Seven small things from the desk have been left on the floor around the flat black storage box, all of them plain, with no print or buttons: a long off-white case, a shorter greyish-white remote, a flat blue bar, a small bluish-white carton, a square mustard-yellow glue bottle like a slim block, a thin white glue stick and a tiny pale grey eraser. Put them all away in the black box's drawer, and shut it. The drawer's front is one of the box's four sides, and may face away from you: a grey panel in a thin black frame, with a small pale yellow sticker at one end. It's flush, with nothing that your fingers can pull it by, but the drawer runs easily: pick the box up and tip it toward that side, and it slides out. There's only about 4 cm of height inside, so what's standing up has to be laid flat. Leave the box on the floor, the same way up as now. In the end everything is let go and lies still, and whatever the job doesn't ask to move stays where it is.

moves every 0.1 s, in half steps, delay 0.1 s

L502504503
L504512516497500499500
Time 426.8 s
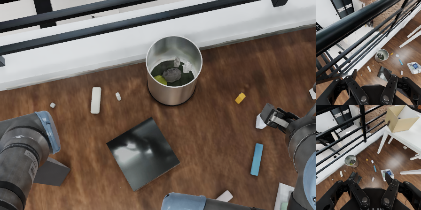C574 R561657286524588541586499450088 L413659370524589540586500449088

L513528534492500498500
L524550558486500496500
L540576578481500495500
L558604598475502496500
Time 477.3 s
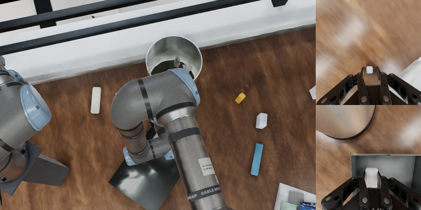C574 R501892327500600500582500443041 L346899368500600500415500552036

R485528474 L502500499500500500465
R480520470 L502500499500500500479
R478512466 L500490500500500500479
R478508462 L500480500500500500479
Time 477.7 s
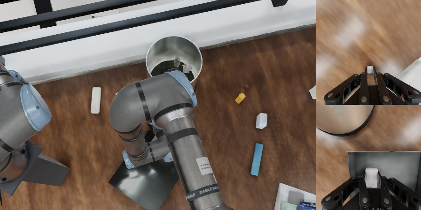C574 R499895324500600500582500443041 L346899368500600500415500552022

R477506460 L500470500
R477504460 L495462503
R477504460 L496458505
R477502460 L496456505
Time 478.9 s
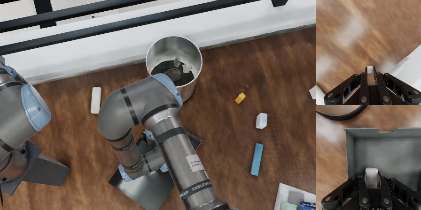C574 R493897315500600500582500443041 L347886367500600500415500552022

R500492496500500500509 L496484505
R501482497 L496490505
R501472497 L496494505
R499462503 L495496503
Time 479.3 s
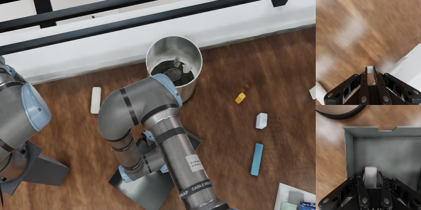C574 R493896314500600500582500443049 L347884367500600500415500552022

R499458503 L495498503
R499458503 L497498502
R499466503
R499468503
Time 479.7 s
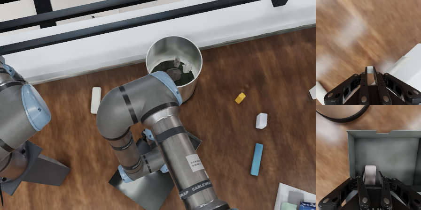C574 R493891314500600500582500443049 L346884368500600500415500552022

R498468504
R498470504
R499470505
R499472505
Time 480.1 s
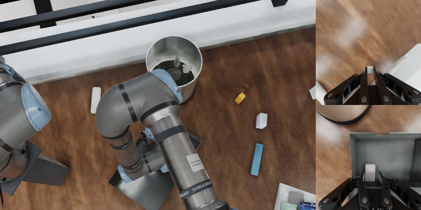C574 R493888314500600500582500443049 L346884368500600501415499552022

R500474504
R499476503
R499478503500500500490
R499480503500500500490
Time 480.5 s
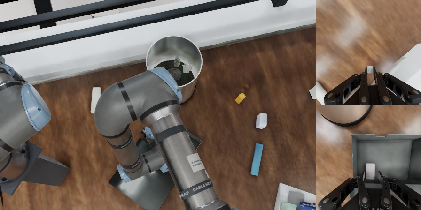C574 R493885314500600500582500443049 L346884368500600501415499552022

R499482503500500500490
R499482503
R499484503
R499484503
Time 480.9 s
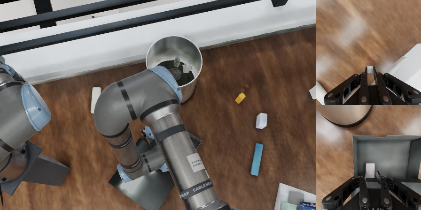C574 R493884314500600500582500443039 L346884368500600501415499552022

R499486503
R499488503
R499488503
R500490504
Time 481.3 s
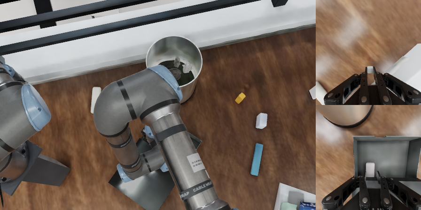C574 R493882314500600500582500443039 L346884368500600500415500552022

R500490504
R500488504
R499488503
R499488503
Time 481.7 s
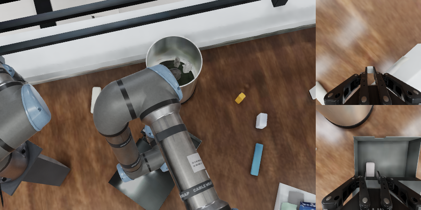C574 R493881314500600500582500443039 L346884368500600500415500552022

R499488503
R499488503
R499490503
R499492503
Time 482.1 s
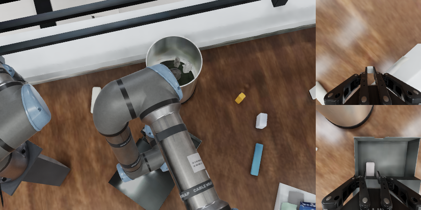C574 R493880314500600500582500443039 L346884368500600500415500552022

R499494503
R499494503
R499496503
hold
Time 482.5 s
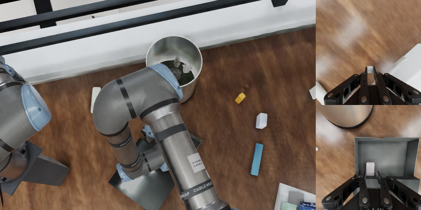C574 R492880314500600500582500443039 L346884368500600500415500552022

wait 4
R498502504501498502500
R488504519505490504500
R473508541512480509500
R455512567522466515500
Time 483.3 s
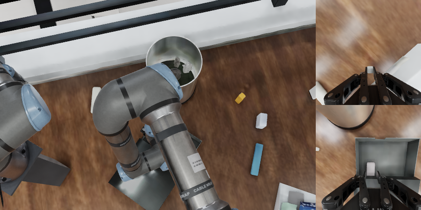C574 R491879316499600501583502445039 L346884368500600500415500552022

R436514589531452519500
R421512612542440522500
R408506629552428523500
R399498638560420521500
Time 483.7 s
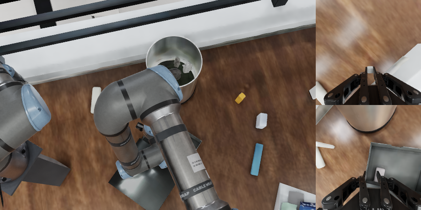C574 R485881326490599512591513461039 L346884368500600500415500552022

R395486643568414519500
R394474641575410515500
R394464634581410509500
R399454622585412504500
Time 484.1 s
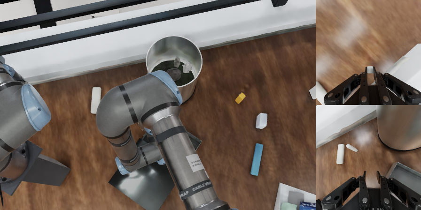C574 R472879343474591532596527500039 L346884368500600500415500552022

R407448608587416499500
R418444590585424495500
R430444575579432494500
R441448559571444492500
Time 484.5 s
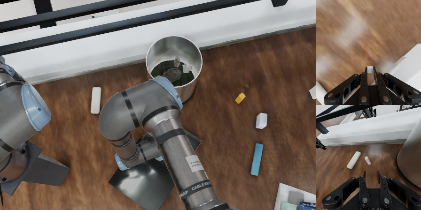C574 R459872359457574552587518546039 L346884368500600500415500552022

R455456542561456493500
R467466528544468493500
R481480515529480495500
R490488506517488497500
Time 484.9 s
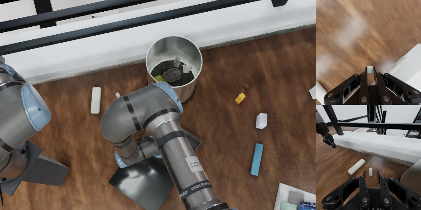C574 R454867364449562559578503563039 L346884368500600500415500552022

R495496503509494500500
hold
hold
hold
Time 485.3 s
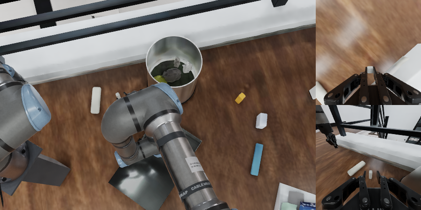C574 R453866364448560560576501565039 L346884368500600500415500552022

hold
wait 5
R498508501499504498500
R497518499499508498500
R496528500499512498500
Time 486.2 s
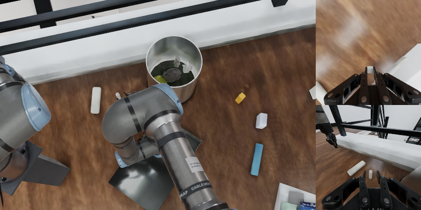C574 R453867364448560561576500564039 L346884368500600500415500552022

R494534501500516500500
R494536501500516500500
R492538502500518500500
R492538502500518500500
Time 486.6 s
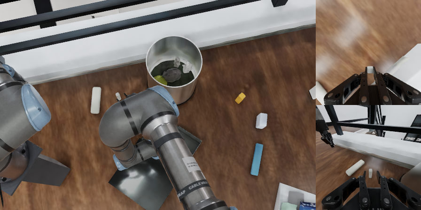C574 R453871364453561564580500559039 L346884368500600500415500552022

R492538502500518500500
R492540502500518500500
R491540500500518500500
R492538502500518500500
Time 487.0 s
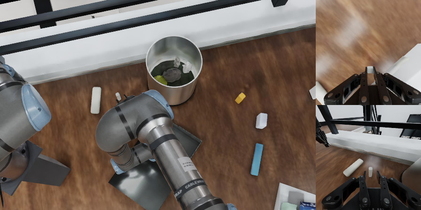C574 R452875364457561567584500554039 L346884368500600500415500552022

R491538505500516500500
R490536510500512500500
R487534514500508500500
R488532519
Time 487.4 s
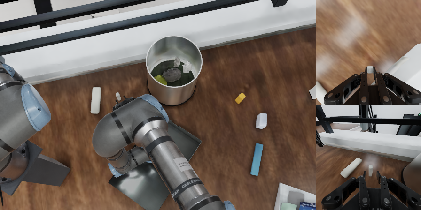C574 R451880365462561570588500548039 L346884368500600500415500552022

R485530522
R486528524
R484528525
R487524521
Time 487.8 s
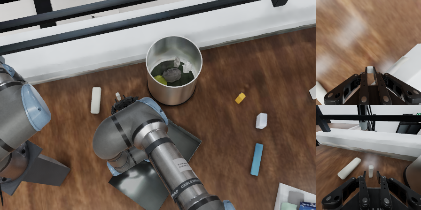C574 R450884368462561570588500547039 L346884368500600500415500552022

R489520520
R492514514
R494510510
R496504505500500500461
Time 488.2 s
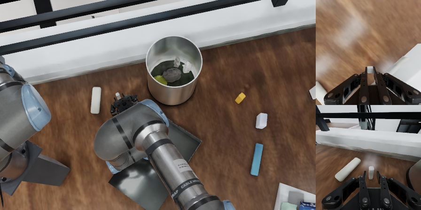C574 R448886370462561570588500547039 L346884368500600500415500552022

R498502501500500500461
R500500500500500500461
hold
R500500500500500500471
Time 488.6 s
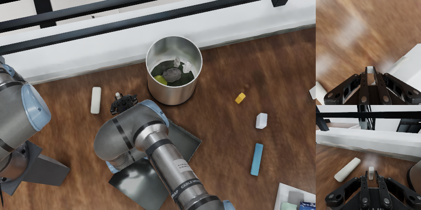C574 R448886370462561570588500547023 L346884368500600500415500552022

R500500500500500500483
R500490500500500500483
R500480500500500500483
R500470500
R498460504
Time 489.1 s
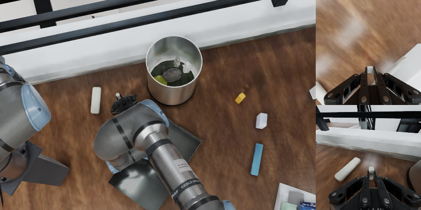C574 R448886370463561570588500547017 L346884368500600500415500552022

R498456504
R498456504
R498454504
R498454504
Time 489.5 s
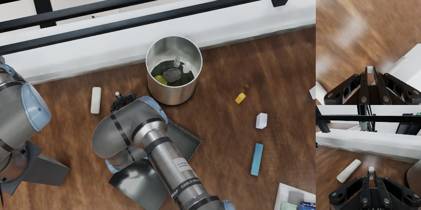C574 R448881370463561570588500547017 L346884368500600500415500552022

R498454504
R498454504
R498454504
R498454504
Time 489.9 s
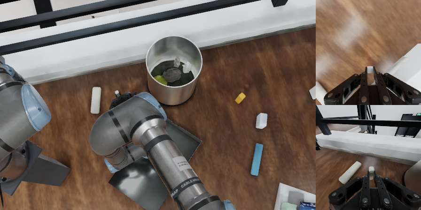C574 R448876370463561570588500547017 L346884368500600500415500552022

R498464504
R498474504
R498482504
R498490504
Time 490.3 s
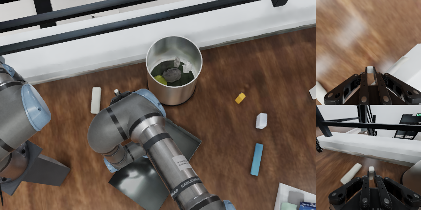C574 R448872370463561570588500547017 L346884368500600500415500552022

R498494504
R499496503
hold
hold
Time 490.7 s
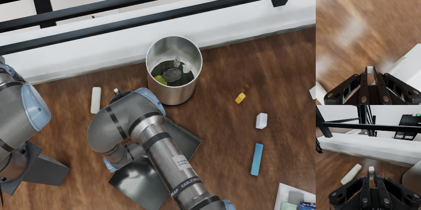C574 R448871370462561570588500547017 L346884368500600500415500552022

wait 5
R501504497
R501504497
R503502498497502499490
R509498504488504500490
R520492507478508498490
R536482511464512497490
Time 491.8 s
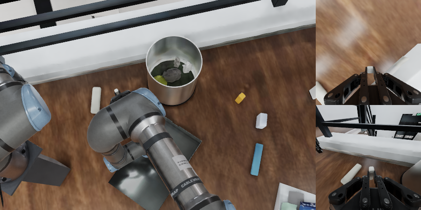C574 R449871370463563569589501546017 L346884368500600500415500552022

R552470507451518498490
R573460495438524496490
R593444473427530498490
R613430445418536498490
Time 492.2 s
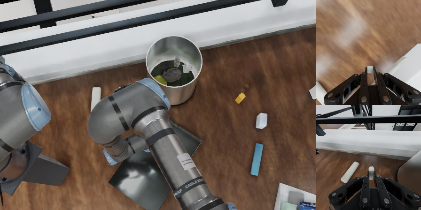C574 R456869371469577556592509538017 L346884368500600500415500552022

R627414412413542497490
R637400381411544498490
R639388352411546498490
R634380331416546497490
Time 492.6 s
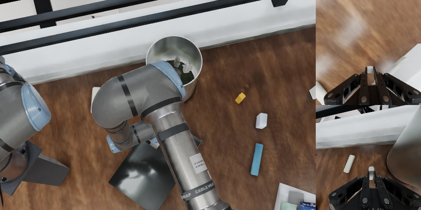C574 R469861362477591534596517520017 L346884368500600500415500552022

R622380322421546499490
R606386327430542498490
R586400348442536499490
R563422381458526499490
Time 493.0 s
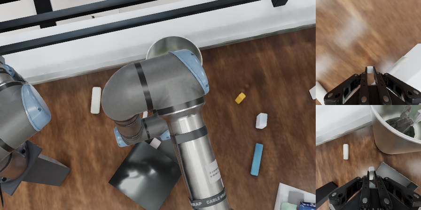C574 R484847342481598505598519496017 L346884368500600500415500552022

R541448422474518499490
R522468453486510499490
R509482476493506499490
R504490491
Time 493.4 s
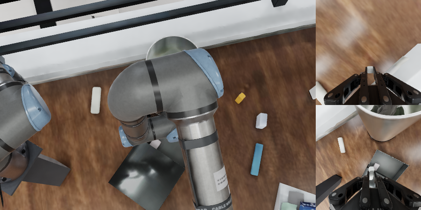C574 R490840331482598493597517484017 L346884368500600500415500552022

R501492497
R500494500
R500496500
hold
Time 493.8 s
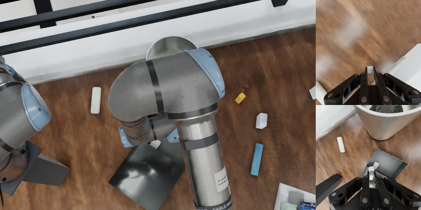C574 R491839330482598492597517483017 L346884368500600500415500552022

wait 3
R506510499496502500490
R527534491487508501490
R556570477472518500490
R585608456456528500490
